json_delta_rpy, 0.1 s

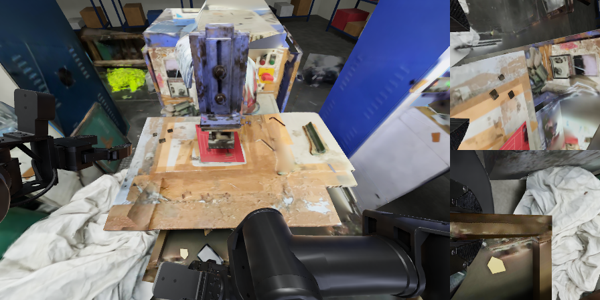R 160 124 -85, 8 49 -87, 99 -14 1, 34. L 478 350 116, 78 -18 -60, -23 -97 -2, 105. Camera 151 30 482, 63 0 -78, 0 -100 0

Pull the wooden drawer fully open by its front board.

{"right": {"position": {"x": 0.5, "y": 0.1, "z": -0.4}, "grip": 0.26}}
